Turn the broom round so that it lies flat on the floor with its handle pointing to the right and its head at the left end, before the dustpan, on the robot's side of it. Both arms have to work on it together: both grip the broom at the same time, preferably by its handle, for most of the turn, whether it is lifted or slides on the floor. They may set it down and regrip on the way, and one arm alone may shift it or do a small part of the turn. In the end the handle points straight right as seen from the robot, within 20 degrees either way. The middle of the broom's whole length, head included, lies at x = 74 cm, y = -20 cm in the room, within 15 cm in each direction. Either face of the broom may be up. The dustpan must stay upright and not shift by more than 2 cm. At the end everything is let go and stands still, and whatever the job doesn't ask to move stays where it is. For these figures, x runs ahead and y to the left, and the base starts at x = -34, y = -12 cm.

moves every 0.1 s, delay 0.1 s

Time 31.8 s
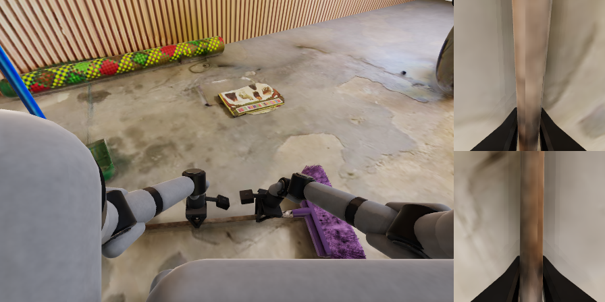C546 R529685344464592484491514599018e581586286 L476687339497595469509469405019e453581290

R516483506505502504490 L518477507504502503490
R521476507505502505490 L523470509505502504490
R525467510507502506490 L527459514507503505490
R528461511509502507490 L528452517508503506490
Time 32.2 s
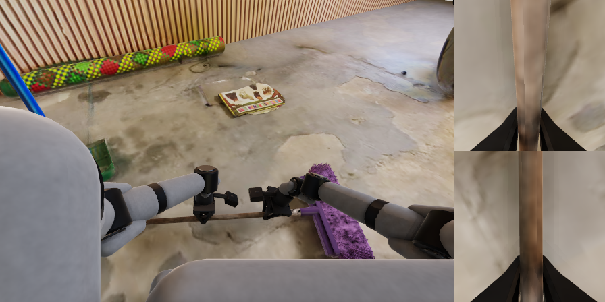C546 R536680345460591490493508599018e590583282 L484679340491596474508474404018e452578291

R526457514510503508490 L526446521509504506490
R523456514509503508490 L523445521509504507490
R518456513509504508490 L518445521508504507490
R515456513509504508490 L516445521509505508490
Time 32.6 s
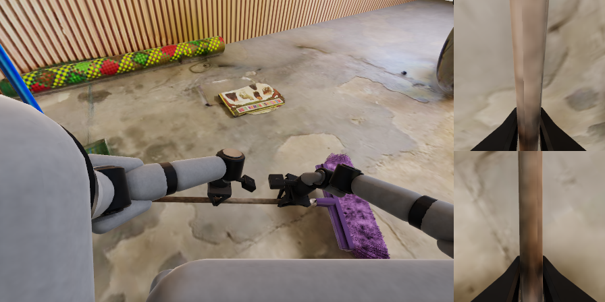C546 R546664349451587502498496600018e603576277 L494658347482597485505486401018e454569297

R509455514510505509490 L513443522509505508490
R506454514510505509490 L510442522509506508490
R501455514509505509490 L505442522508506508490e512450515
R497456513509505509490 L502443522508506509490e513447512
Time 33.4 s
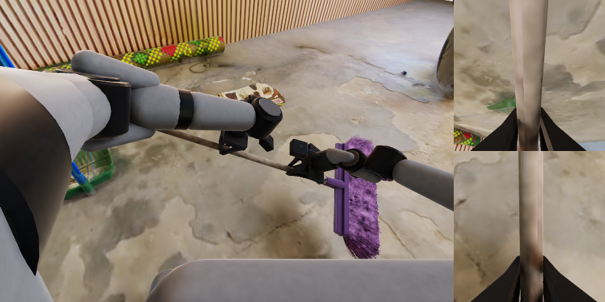C546 R547633359436570531519476595018e614565269 L498615364459591511487507401018e461536306

R472461512508509512490 L482443524508509512490e507448491
R468463512508509513490 L481443524507510513490
R463466512507510513490 L478446524507510513490
R456468510507510515490 L473449522506510514490
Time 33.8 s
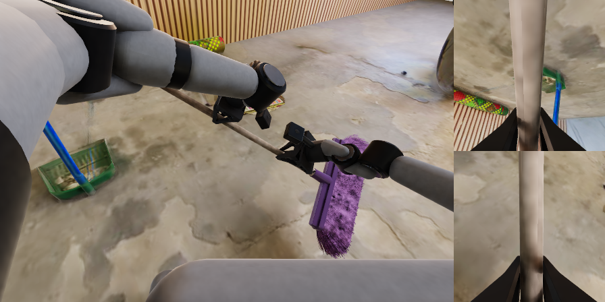C546 R538620364432557546536471589018e614567268 L493593373449582526472513405018e463518303

R451472509507510517490 L470453521506511515490e500465483
R448476507506511517490 L468456520506511516490e501467482
R448481505505511517490 L471463517505511516490
R449483505505511517490 L474467516505511516490
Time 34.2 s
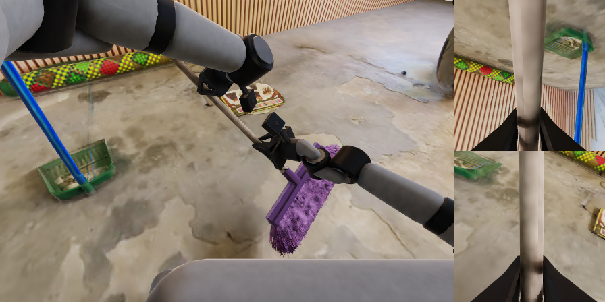C546 R520612368431539561556475579018e606579269 L484576381439568541454512412018e463506297

R450490504505511518490 L477475513504511516490
R450494502504511518490 L477480511504511517490
R453499500504511518490 L482487508504510517490
R456502499504511518490 L484491506504510517490
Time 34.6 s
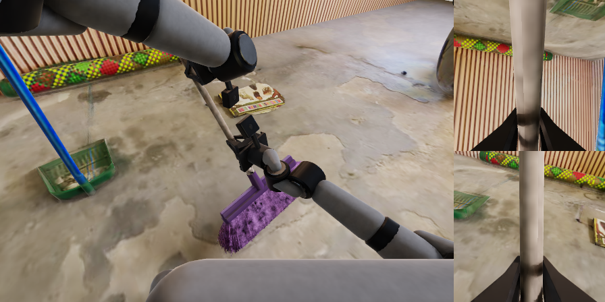C546 R501612369436521574573485567018e589594269 L477568385434552555438504422018e462501293

R464503499504510517490e446532482 L491496504503509516490
R469503498503509515490e448527479 L494498503503508514490
R477502497503507513490 L497500502502507511490
R482503498502505511490 L498501501502506510490
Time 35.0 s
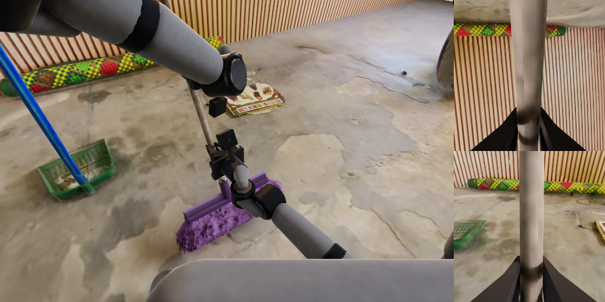C546 R488616368444507582582499557018e570605263 L474569386433537564429492430018e464501293

R489499499502504508490 L500498501502504507490
R493498499502503506490e474509485 L499498501502503506490
R497496500502502503490e481507486 L498497501502501503490
R498494499502501503490 L497497500
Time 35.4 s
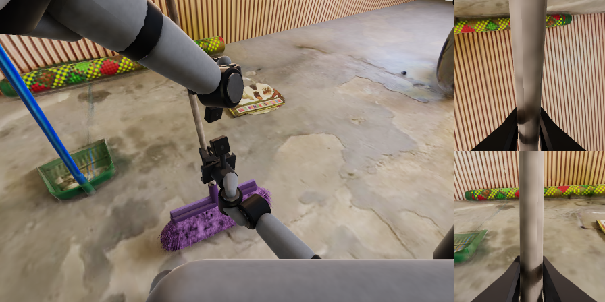C546 R484619368447502585585505553018e561607259 L475570386434532568426487434018e465501293

R499494500 L496496501
R499493500 L496495501
R499493501 L497495501
R499493501 L497495501
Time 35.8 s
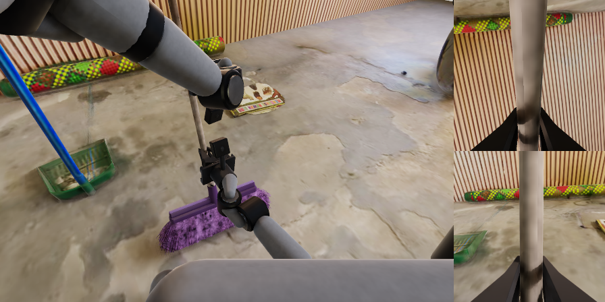C546 R484619368448501585585505552018e559608258 L475570386434531568426487434018e465501293

R500493500 L497495501
R500493500 L496495501
R500493501 L496495501
R499492501 L497496501
R500493501 L498496501
R499493500501500501523 L498496501
R500494500501500501523 L498496501
R500494500501500501521 L498496501
L499497501
L499497501
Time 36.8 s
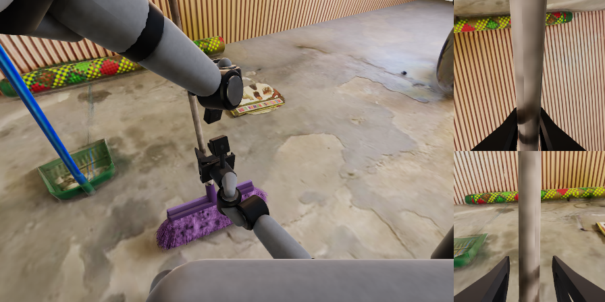C546 R483617368448500585585506552039e559608258 L475570386434531569426487434018e465501293

L499497501
L499497501
R508500489501500500540 L499497501
R516499479501500500540 L499497501
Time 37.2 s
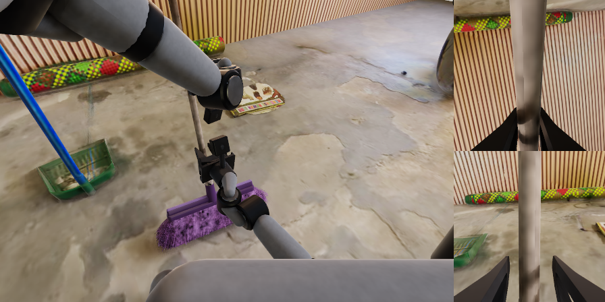C546 R484616368448499585585506552046e560608257 L475570386434531569426487434018e465501293

R534493472503498497528 L499498501
R547489470505496493508e543500463
R551474484512493485500e549493477
R546468495517492479500
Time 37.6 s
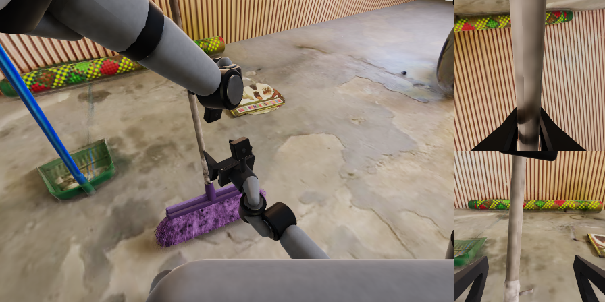C546 R498607359445494583583496555080e573607249 L475569386434530569426487434018e465501293

R538459506521491474500
R535450513524491472500
R527445515526490471500
R524446516527491469500
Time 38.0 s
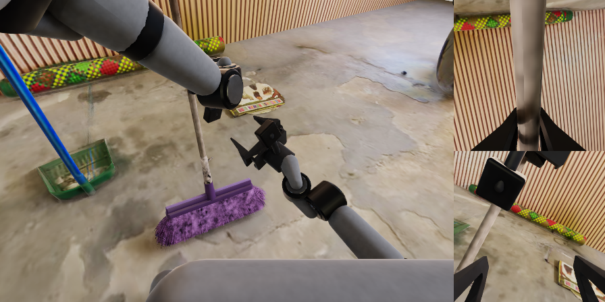C546 R514590362433492574568453556080e592599252 L474569386434530569426487434018e465501293

R518447515526492468500
R514445515526492469500e533454534
R508446515526493469500e527452534
R507448517527494468500
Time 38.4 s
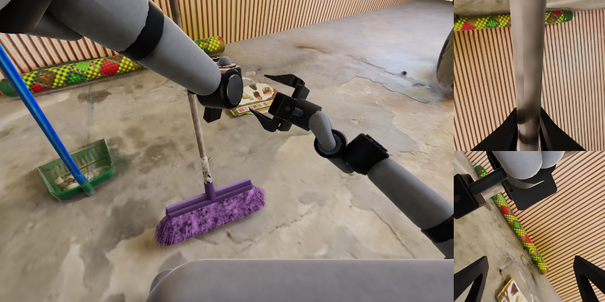C546 R520568368423497564534413537080e605583265 L474569386434530569426487434018e465501293

R503451516526495469500
R501450516525496469500
R495450514526496469500
R492449515527496468500
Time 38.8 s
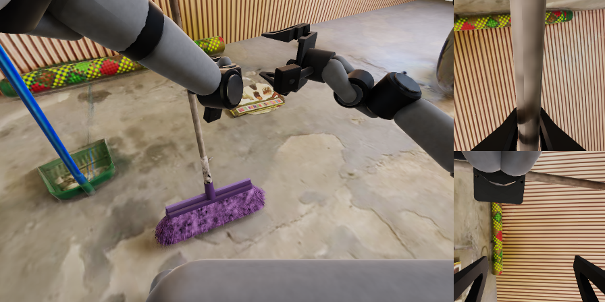C546 R520549374420510559490401503080e610567277 L474569387434530569426487434018e465501293

R485451515526497468500
R478451514526497469500
R471452513526497469500
R467455515526498470500
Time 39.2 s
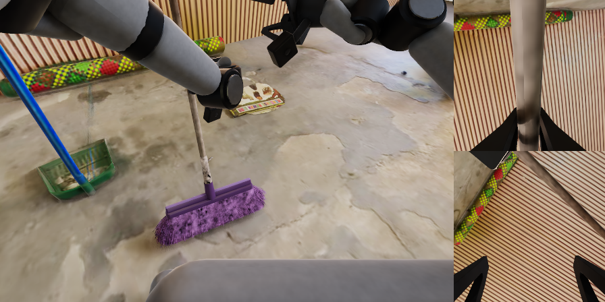C546 R515531380425524562448421468080e605550289 L474569387434530569426487434018e465501293

R457459515525498470500
R450463517525499470500
R443470519522500474500
R438476521520500478500
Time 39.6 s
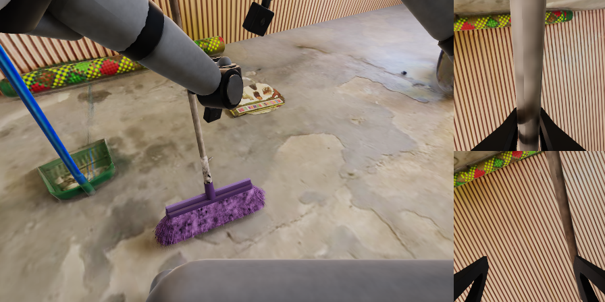C546 R499518388437531571423465447080e590534301 L474569387434530569426487434018e465501293

R437488524514500485500
R438496527509500490500
R448502527505500495492
R456505525502500499492
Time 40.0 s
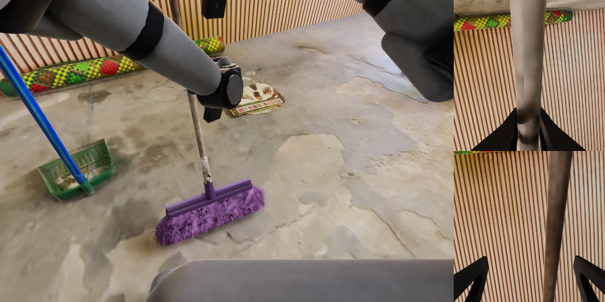C546 R477516400445531578417491445078e567524308 L474569387434530569426487434018e465501293

R469504520501500501479
R477505515500500500484
R487499507501499501460
R494496501501499501460
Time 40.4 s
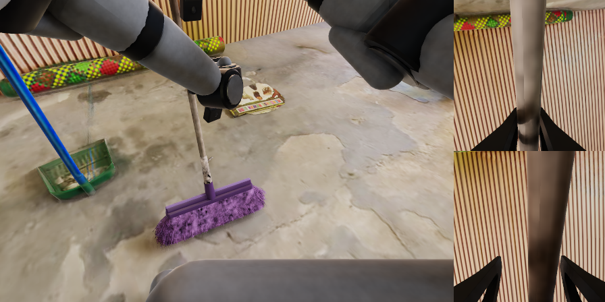C546 R467519409446531579416493446048e551520309 L474569387434530569426487434018e465501293

R498498499501499500460
R500499500500500500478
R501499501500501500484
R501499501500501500484
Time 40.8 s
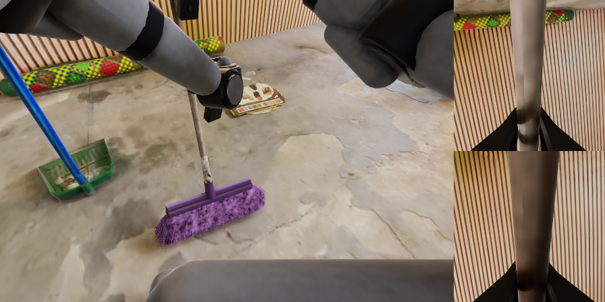C546 R465518408445530578417492445016e549520309 L475569387434530569425487435018e465501293

R500498501501500500484
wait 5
R502499501
hold
hold
hold
R503494502500502502490 L498495500499502502490
R506488505499504504490 L497490502499504504490
R511482509498508507490 L492480504499507507490
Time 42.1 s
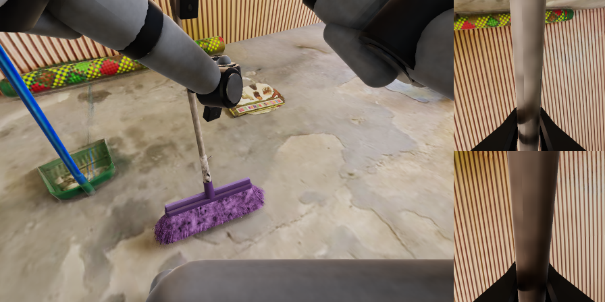C546 R465517409445529579417491445016e549519309 L474567387434529570425486435018e465500292

R515479510497509509490 L490477504498509509490
R521481512495511512490 L488476503496511512490
R524483513494513513490 L489476504495513513490
R526492512493514513490 L489481502494513514490e484488481
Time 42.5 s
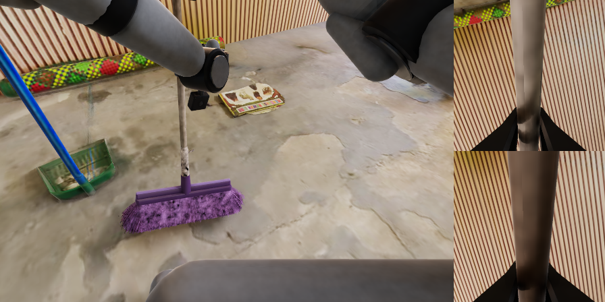C546 R472508413453526585412478458016e549519309 L470558389440523577420473446018e463494286

R526500510492513513490 L491487500492513513490e483492483
R527514508490513512490 L493499497490514512490
R528522506489512512490 L495504496490514511490
R527532504488512512490 L495511493489513511490
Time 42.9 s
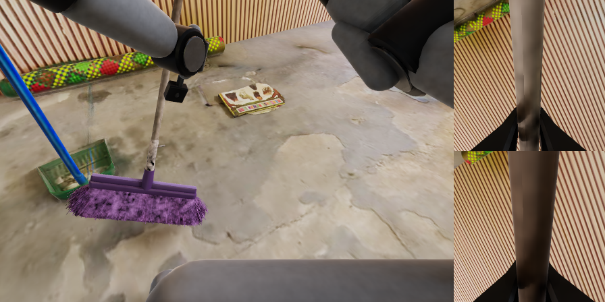C546 R481507416466528590411460478016e554524310 L466553389451522584419454464018e458490280

R528541503487512511490 L497517491488513511490e487501492
R528551499487511510490 L499525489487513510490e484505495
R528557497486511510490 L500533487486512509490
R526563496486510508490 L502538486486511507490
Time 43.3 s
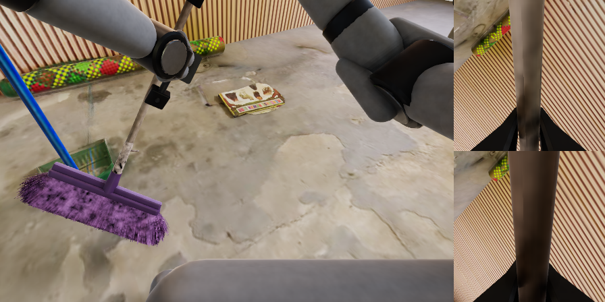C546 R491520416476537590416445500016e560537311 L465559386462529588422439486018e454489277

R523564494486509508490 L501538486487509507490
R523565492486508507490 L504539486488509506490e488512506
R524566492486508507490 L505541485488509506490e485515508
R521567489486507505490 L505541485488508505490
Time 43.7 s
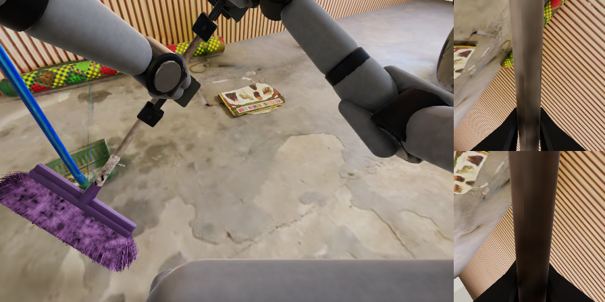C546 R499541413483548586423439519016e567551309 L466572381470540586428431507019e453491278

R519566488486507505490 L505543483487507505490
R520565487487507505490 L505541484488507504490e492515510
R520564487488507505490 L506543484489507504490e490519511
R518564485488506504490e515524486 L506543484489506504490
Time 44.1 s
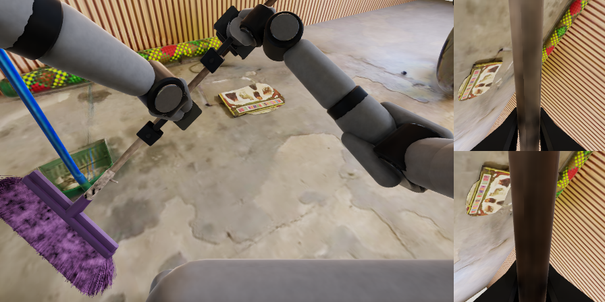C546 R506563409487560579429438535016e571563305 L468587376475551582434429523019e450496282

R517565483487505504490e514522485 L506543482489506503490
R519565483488506504490 L507543482489506503490
R520566482487507504490 L509545483489507504490e495523514
R519567481487507504490 L508545482488507504490e493526514
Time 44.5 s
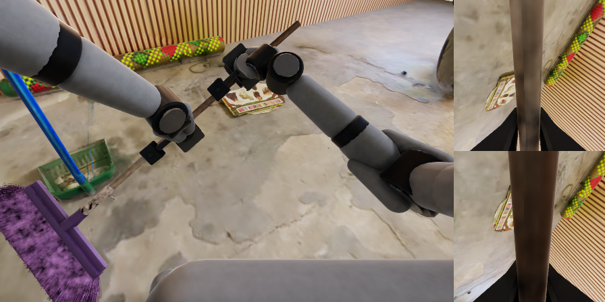C546 R511584403489569572435441547016e576571300 L470603370478561576438431537019e449503287

R519565480488506503490 L509545482489506502490
R516565478488505503490 L508544481489506502490
R519565478488506503490 L509545481489506502490
R518564477488506503490 L509544481489506503490
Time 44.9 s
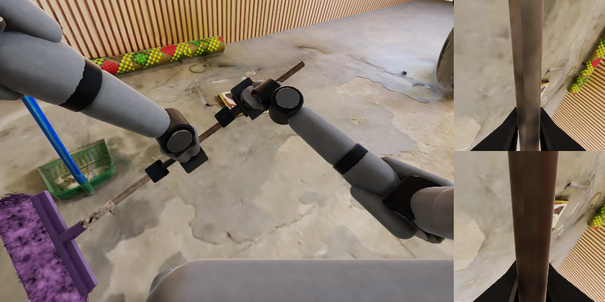C546 R516606396492578562440446559016e578579294 L473619364481570569444435551019e448512292

R517564476488506503490 L509544481489506503490e500529512
R517565474488506503490 L508545480489506503490e498531511
R516564473488506503490e507513484 L509546478489506502490
R516564471488506502490e506512485 L509545478489506501490
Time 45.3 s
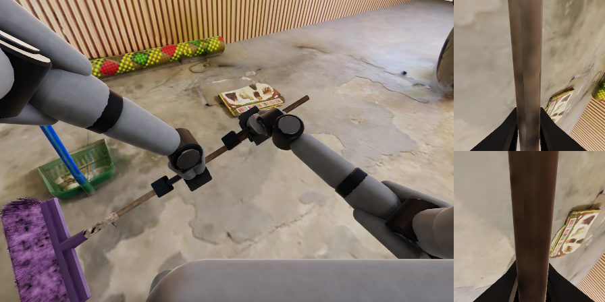C546 R522627388493585553446453570016e580586288 L476635358484577561450440562019e449522297

R517561472489506502490 L510544479489506501490
R517560471489506502490 L511543479490506501490
R517562468488506502490 L511544477489506502490
R518562466488507502490 L511545477489506501490e506535505
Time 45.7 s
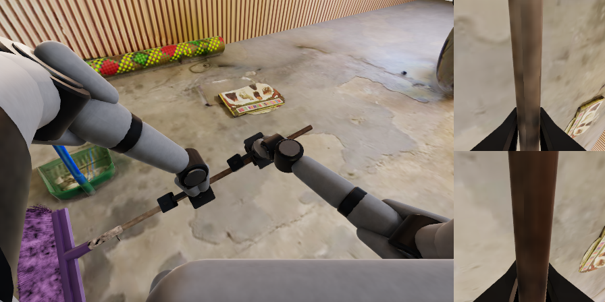C546 R527647379495591542452461578016e581590283 L479651351486584552455448573019e452532300

R518562465488507502490 L512545477489507501490e506537503
R518559465488506502490 L512544476489506501490
R517558464488507502490 L512543476489506501490
R516551466489506501490 L511538479491506500490
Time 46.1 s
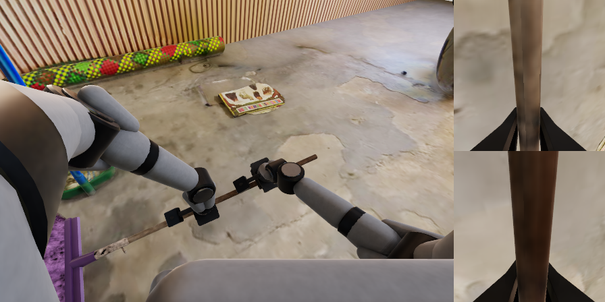C546 R533668368497595530459471586016e580594277 L483668344489590541461458582019e456545302

R513547467490506501490 L509535480492506500490
R510538472492505501490 L508529483493505500490
R508532476493504501490 L506525486494504501490
R505521483495503501490 L505517490496503500490
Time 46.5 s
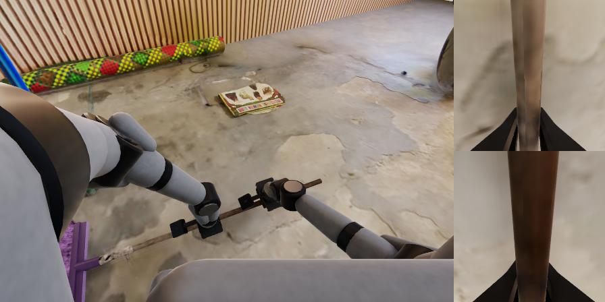C546 R538683358498598520465480592017e579597274 L486679337491594532467467588018e460554302

R503515486496502500490 L504512495498503500490
R502509491 L501508497
R500506494 L500506499
R499503495 L499504500
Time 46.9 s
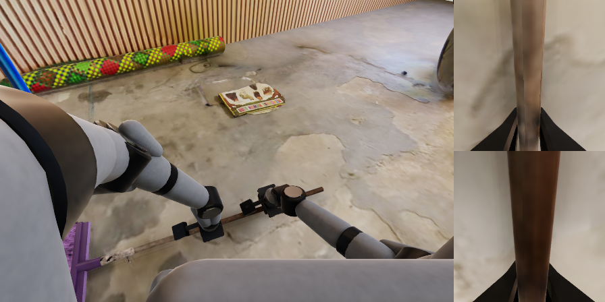C546 R539687355499598518467483593016e578598273 L487682336492595530469469590018e462557302

R499503496 L499503500
R500504495 L499503500
R500503495 L498503500
R499503495 L499503500
R499503495 L499503500
R500504495498500501523 L499503500500501500520
R500504495498500501523 L499503500500501500521
R500503495498500501521 L499503500500501500519
R499503495 L501504496
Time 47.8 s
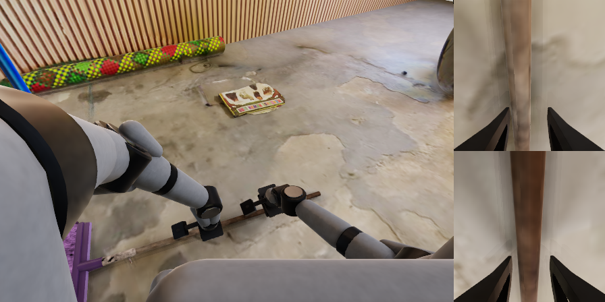C546 R540687355499598518467483593036e578598273 L486682337491595530469468590036e462557302

R499504495 L501504496
R499504495 L501504496
R498504495 L502503496
R498491495499500501512 L502491496499500500511
R498478495499500501512 L502479496499500500511
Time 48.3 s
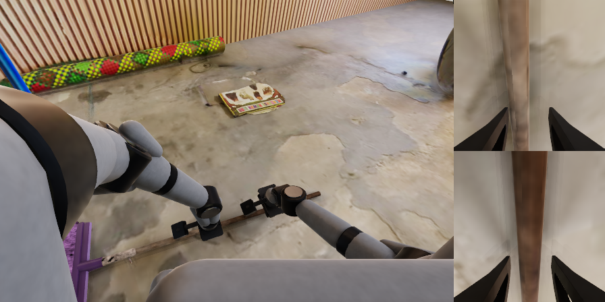C546 R540687355499599517467483593040e579598273 L487682337492595531470468590040e462555302

R498464495499500501525 L503463496499500499525
R499459494498500501519 L497455499500500500520
R501455495498500501525 L495451499499500501525
R502454497499500501515 L495452498499500501515
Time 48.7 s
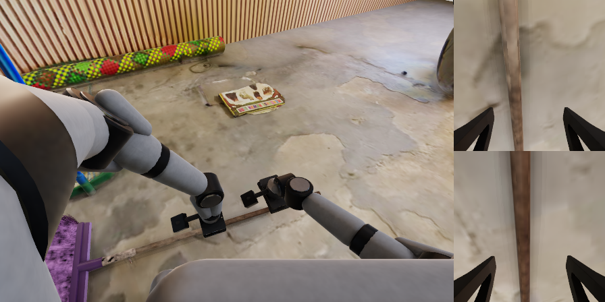C546 R540671354499598518467483593069e585596271 L488667336493595531470468590069e458544303

R501467496499500500509 L497465498499500500508e486473495
R499480495 L497477497e487485495
R499495493 L498492496
R500501494 L500500493
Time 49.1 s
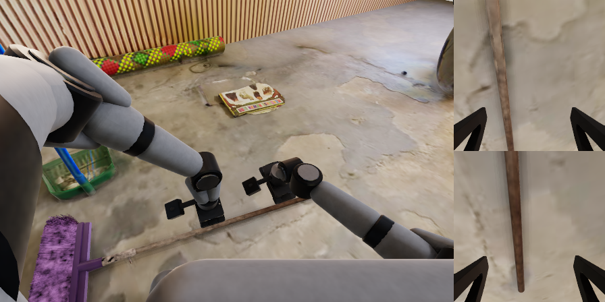C546 R540658355500598519468482593080e590592271 L487653338492594532469467589079e454533301

R499504494e503497501 L501502495
R498503495 L502503495
R498502497 L502503494
R499502498 L502503495
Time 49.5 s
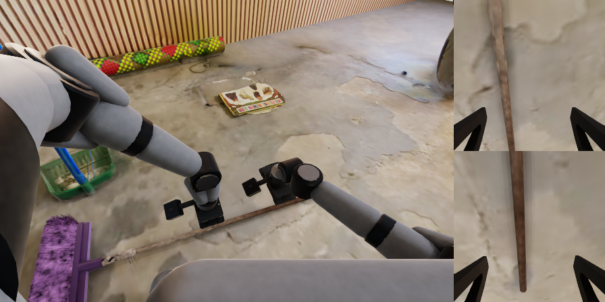C546 R540657354500598518467483593080e591591271 L487653337492594532469467589079e453532301

R499503497 L502503495
R498503496 L502503495
R498503496 L502503495
R499503497 L502503495
R499504497 L502502496
R498503496 L502501497
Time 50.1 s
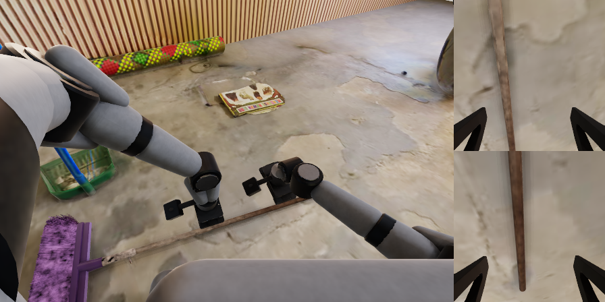C546 R540657355500598518468483593080e591591272 L487653337492595531470468590079e453532301

R498503496 L501501498
R498503497
R499504496
R498503497
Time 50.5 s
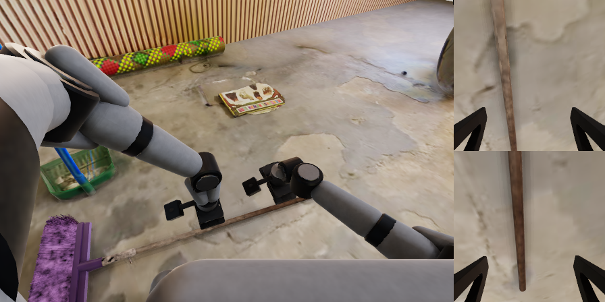C546 R540657355500598518468483593080e591591272 L487653336492595531470468590079e453532301

R499503497
R498503497
R498503496
R498503496
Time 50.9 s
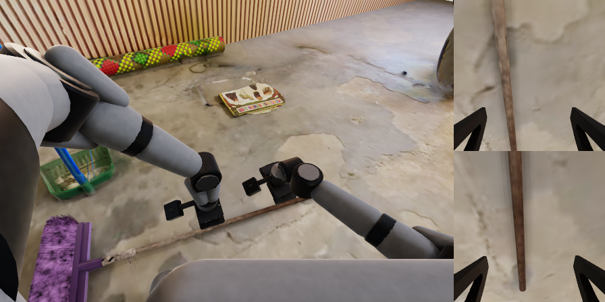C546 R540657355500598518468483593080e591591272 L487653336492595531470468590079e453532301

R499503497
R499504497
R498503496
R498503496
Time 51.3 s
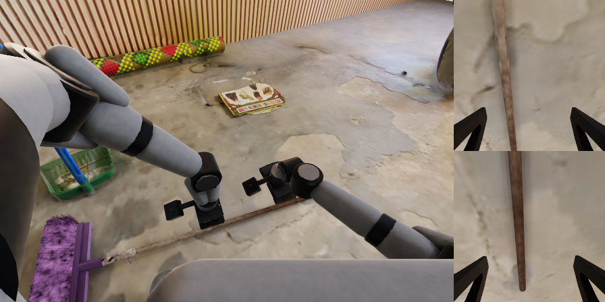C546 R540657355500598518468483593080e591591271 L487653336492595531470468590079e453532301

R499503497
R499504496
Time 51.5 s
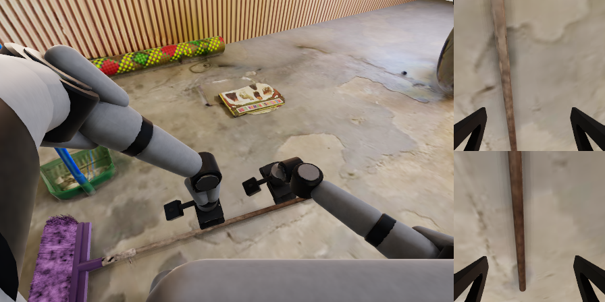C546 R540657355500598518468483593080e591591271 L487653336492595531470468590079e453532301

done
